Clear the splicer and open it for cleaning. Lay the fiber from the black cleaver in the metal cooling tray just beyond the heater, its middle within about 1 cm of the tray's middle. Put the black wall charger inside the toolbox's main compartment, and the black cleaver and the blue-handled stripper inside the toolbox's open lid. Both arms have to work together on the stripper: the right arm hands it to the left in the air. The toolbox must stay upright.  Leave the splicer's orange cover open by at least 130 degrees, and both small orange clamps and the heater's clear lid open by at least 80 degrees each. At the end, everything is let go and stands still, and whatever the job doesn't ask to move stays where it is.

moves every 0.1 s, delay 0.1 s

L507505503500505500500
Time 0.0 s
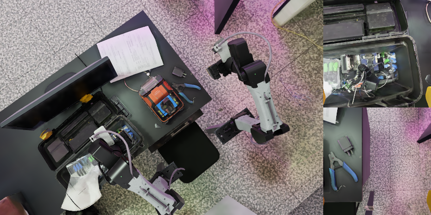C584 R561785325472588538580499561094 L451784242471588538580501560094

L514510506500510500500
L522513510501517502490
L528513515502523503490
L532513517503526504488
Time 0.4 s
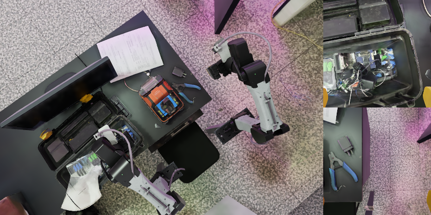C584 R561785325472588538580499561094 L455789243475589538585501553087

L532515518503527503493
L533516518503527503490
L533516518503528503493
L533515518503528503490
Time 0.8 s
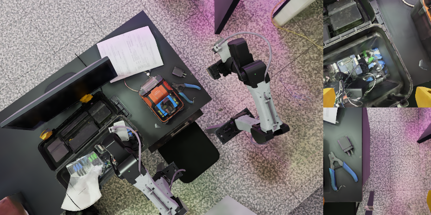C584 R561785325472588538580499561094 L464796248483588544595503530073

L533515517503528503493
L533515517503528502490
L534515517503527502493
L534515517504527502490
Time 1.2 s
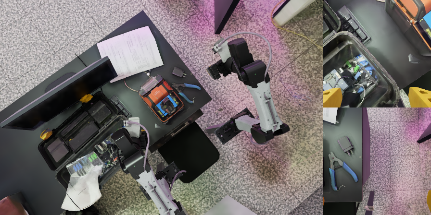C584 R561785325472588538580499561094 L474803253494588547600505503061

L534515516504527502493
L533516515503528502491
L533516516503528502493
L532518516503528502490
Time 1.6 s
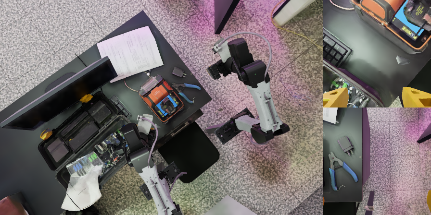C584 R561785325472588538580499561094 L483809257505587549597508477048

L531521516502528501493
L529524515501528501490
L527524515502526500493
L521517511502520500500
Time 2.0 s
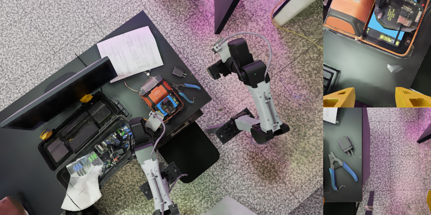C584 R561785325472588538580499561094 L492817262515587546587510452035

L518514509502518500493
L515511509503516500493
L514512509502516499500
L513511507501514499500
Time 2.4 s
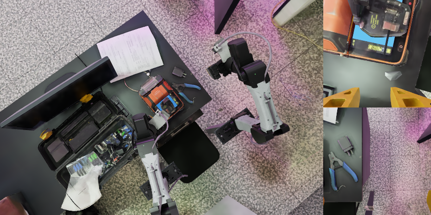C584 R561785325472588538580499561094 L495822265521587544579512439028

L513509507502512499500
L511505505502509499500
L510504505502508498500
L509505506502508498500
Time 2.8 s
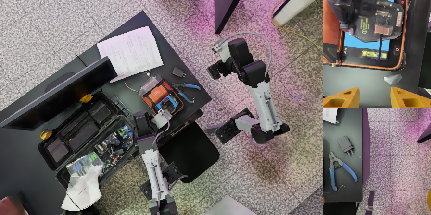C584 R561785325472588538580499561094 L497825266524587542573512433028

L510506507502509498500
L511507507502510498500
L510504506502508498500
L508502504502506498500
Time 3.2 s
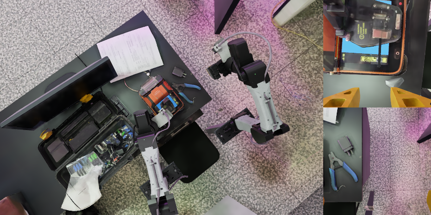C584 R561785325472588538580499561094 L498827268526587541569513429028

L507500503502505498500
L507500503502504498500
L507500503502504498500
L506500502501504498500
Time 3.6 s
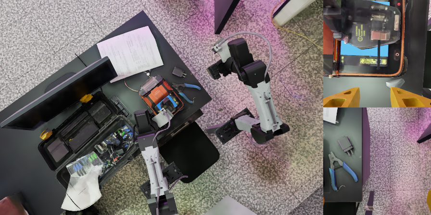C584 R561785325472588538580499561094 L499827268527587541568514428028

L505500501501503498500
L503500501
L502500501
hold
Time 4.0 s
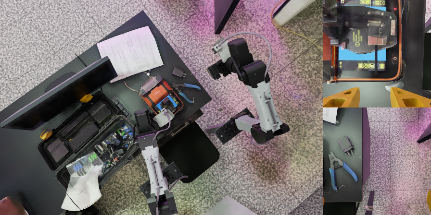C584 R561785325472588538580499561094 L500827268529586542566513426028

hold
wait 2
L501502502500500500495
L503504503500500500495
L505508505
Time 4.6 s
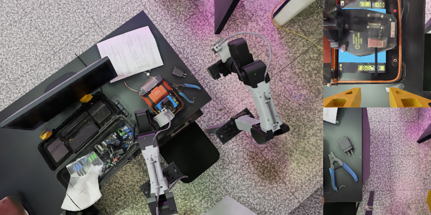C584 R561785325472588538580499561094 L500827269530586542566514426024

L505509505
L503508503
L502507503498498500500
L502506503
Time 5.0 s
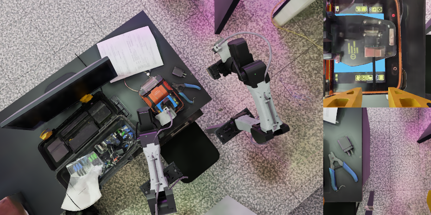C584 R561785325472588538580499561094 L503830271531585542564514424023

L502507504
L500505503
L500506503499498501495
L500506503499498501495
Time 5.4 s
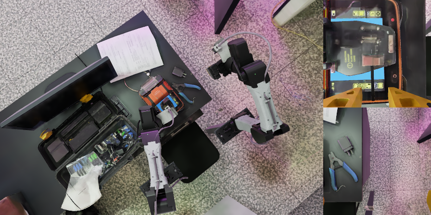C584 R561785325472588538580499561094 L504831272532585541563513424022

L499506502498498501500
L497504500498497501500
L496502500499497502500
L496500500499497502500
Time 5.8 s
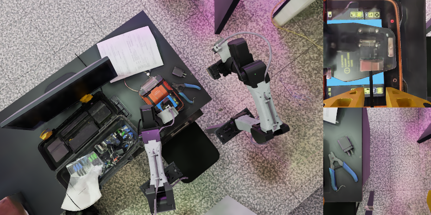C584 R561785325472588538580499561094 L505833273532585541563513423019

L496500500499497502500
L496500500500497501500
L497500500
L498499500
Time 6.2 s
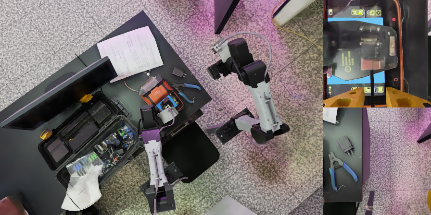C584 R561785325472588538580499561094 L505833273531586541564513424019

L498499500
L499498501500500501495
L499498501500500500495
L500498501501500500493
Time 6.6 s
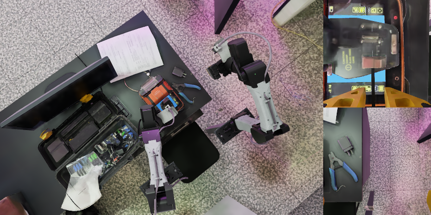C584 R561785325472588538580499561094 L504834273530586541565513425016

L500498501501500500494
L500498500500500500495
L500498501501500500495
L500498501501500500495
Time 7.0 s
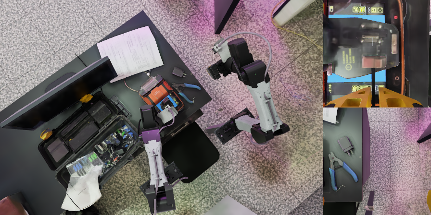C584 R561785325472588538580499561094 L504834273530586541565513425004

hold
hold
hold
L500498500500500500506
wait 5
L500498501
L500498502
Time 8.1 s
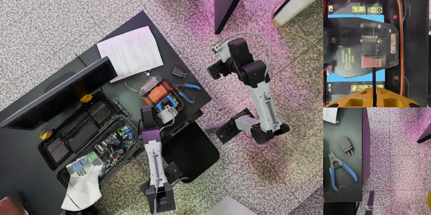C584 R561785325472588538580499561094 L504833272530586540565513425002

L500498502
L500498502
L500498502
L500499502
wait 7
L499500499
L497500498
L495501496
L493500494
L492501492
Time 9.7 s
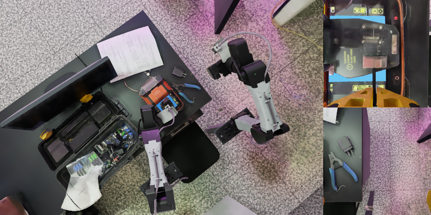C584 R561785325472588538580499561094 L504833273530586541565513425002

L490500490
L490500489
L491501488
L491502488
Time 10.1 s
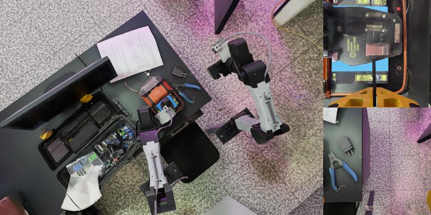C584 R561785325472588538580499561094 L501833271529587541565513425002

L492502487
L492504486
L492505485
L492506484
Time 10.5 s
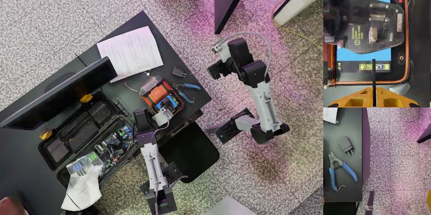C584 R561785325472588538580499561094 L498831270529586542565514425002

L493508483
L494509484
L494509484
L494509484
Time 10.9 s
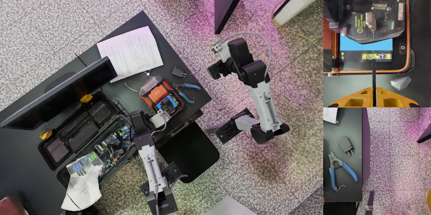C584 R561785325472588538580499561094 L495831268529586542565515425002

L495509484
L497503485498502498500
L499499485498502498500
L492479497500500502500
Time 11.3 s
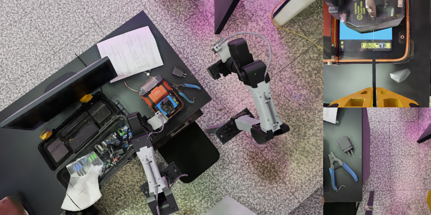C584 R561785325472588538580499561094 L493831265529587541565514425002

L484460511502498506500
L479460527500497508500
L479476533495497508500
L483496528490498506500
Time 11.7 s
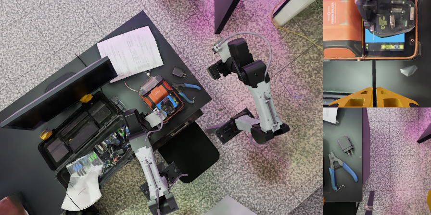C584 R561785325472588538580499561094 L489818270524587543565519426002

L486503529490499506500
L486503532492499507500
L485503537493499507500
L489506523494499505500
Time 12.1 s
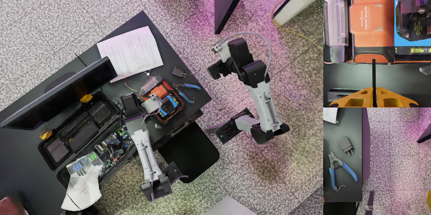C584 R561785325472588538580499561094 L485815282518592536564517425002

L490508524494500505500
L492509528493500505500
L492510536493501506500
L493513525493500504500
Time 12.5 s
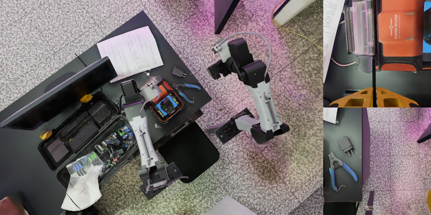C584 R561785325472588538580499561094 L482815293513594532563517424002

L495514520494500504500
L496513517494500504500
L499513517494501504500
L499516513494501503500
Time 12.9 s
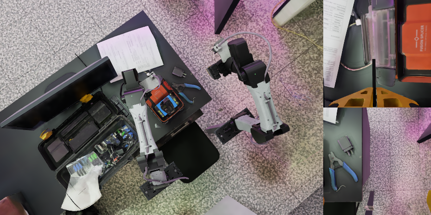C584 R561785325472588538580499561094 L481816301509595528561517423002

L498515510494500503500
L498513508495500503500
L498512507495500502500
L499514505494500502500
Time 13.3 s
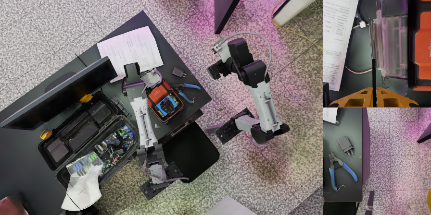C584 R561785325472588538580499561094 L481818306507596526560517422002

L499515505493500502500
L500516504493500502500
L500515503494500501500
L499513500495500501500
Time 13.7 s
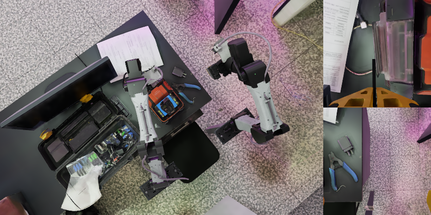C584 R561785325472588538580499561094 L481819308505597522559515421002

L499511498496500500500
L499510498496500500500
L499510498496500500500
L499511498497500500500
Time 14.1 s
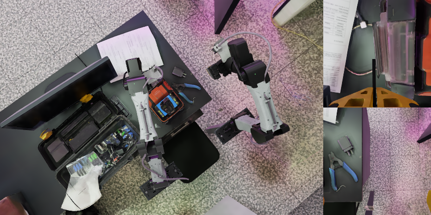C584 R561785325472588538580499561094 L481820308505598521559514421002

L499510498497500500500
L500508497
L500507498
L500507498
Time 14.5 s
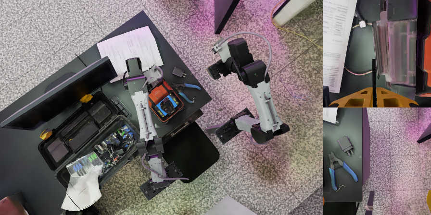C584 R561785325472588538580499561094 L480821308505598520559513421002

L500505498
L501504498
L500502499
hold
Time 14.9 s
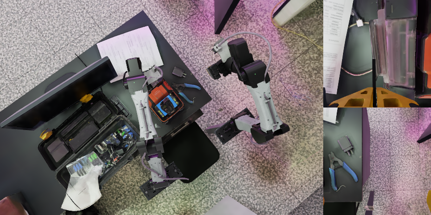C584 R561785325472588538580499561094 L480822308505598518559512420002

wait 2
L500501500500500500490
L500503500
L500507500
L501509500
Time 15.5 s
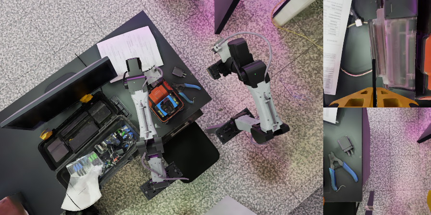C584 R561785325472588538580499561094 L480823308505598518559511420002

L501505500
L501502499
L501501500
L501501499
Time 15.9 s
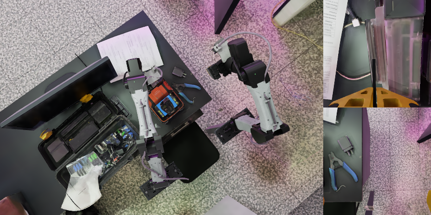C584 R561785325472588538580499561094 L480828308505598517559510420002

L501499500
L502497500
L502494500
L502493498
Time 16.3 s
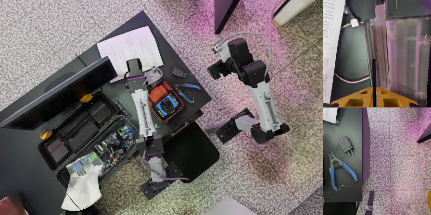C584 R561785325472588538580499561094 L480830308505598517559511420002

L502493498
L502493498
L502493498
L502493498
L502493498502500500514
L502493498501500500507
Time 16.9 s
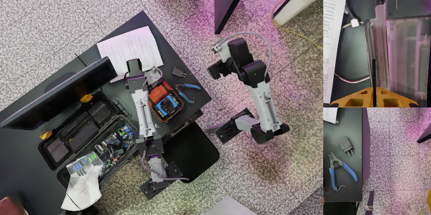C584 R561785325472588538580499561094 L480830308505598517559511420003

L503494498
L503496499
L501496501
L502496501
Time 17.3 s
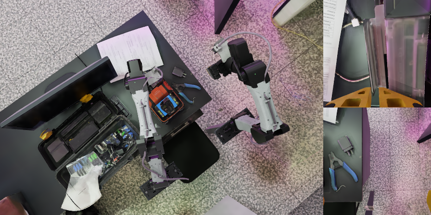C584 R561785325472588538580499561094 L480829308504598518559512420006

L501496501
L501496501
L501497501
L500497502
L500497501
L499498501
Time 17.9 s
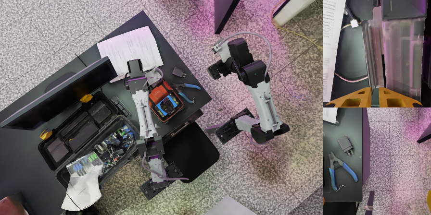C584 R561785325472588538580499561094 L481829308505598518559511420006

L499498502
L500498502
L499498501
L499498502
L499498501
L499498501
L499499501
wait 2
L497495504502500501500
L496490508504500501500
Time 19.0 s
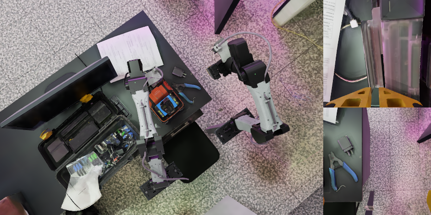C584 R561785325472588538580499561094 L481829308505598518559511420006

L496482502502500501500
L496478493498500500500
L496480480502494498506
L495485474507489497506
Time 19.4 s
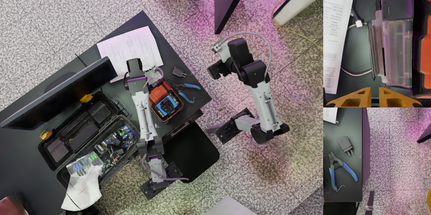C584 R561785325472588538580499561094 L481821307505598521559514421007

L496495473504489496500
L494495470505486495505
L494501469507483494505
L498505462508479493507
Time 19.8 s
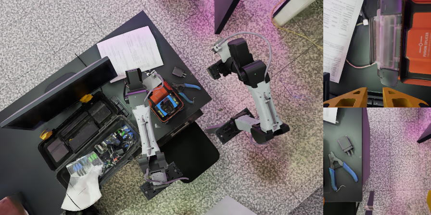C584 R561785325472588538580499561094 L481814300504594533567522429014

L501502462510478493505
L506505463510477492509
L509510464509476491507
L513516466508476491511
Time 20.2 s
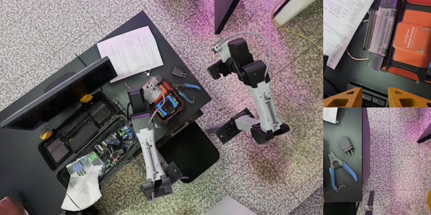C584 R561785325472588538580499561094 L483809290500586551580530449025

L516519469508475492508
L520521471507475492511
L519523471507474492508
L517524472507472493512
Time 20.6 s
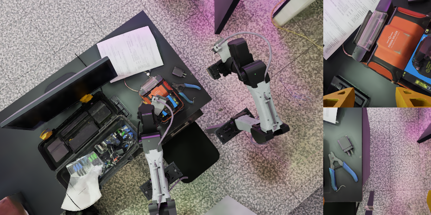C584 R561785325472588538580499561094 L491809280496577564591529471039

L515524472507471494509
L512523472508470494512
L509523472509469495508
L507523475509468496511
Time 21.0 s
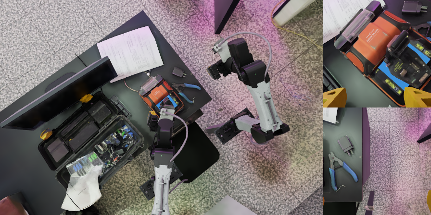C584 R561785325472588538580499561094 L501812272489569572597524492055

L505523479509467497508
L502523487510466498511
L500523492512465499508
L499524500513465499511
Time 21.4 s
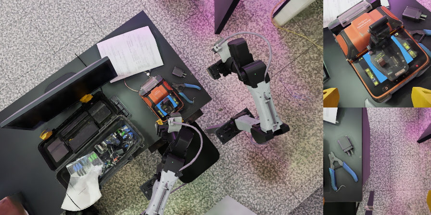C584 R561785325472588538580499561094 L510815266477562575597516516069

L499526505514466500508
L493520504511474502500
L492514506511477502508
L494509508511480502508
